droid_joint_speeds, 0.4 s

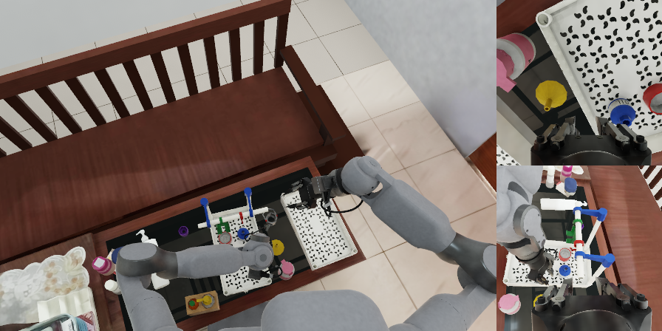R joints 8 34 -39 104 22 -24 -64, 459 -67 401, 9 58 -81, 95 19 24, 34. L joints 8 -64 68 -99 66 -12 66, 410 9 95, 36 -6 -93, 19 98 2, 31. Camera 65 52 1461, 44 -1 -90, -3 -100 -1

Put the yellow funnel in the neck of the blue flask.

[0.03, -0.03, 0.02, 0.01, 0.01, -0.01, -0.04, 0.61, -0.08, -0.16, 0.03, 0.13, -0.11, -0.33, -0.12, 0.66]
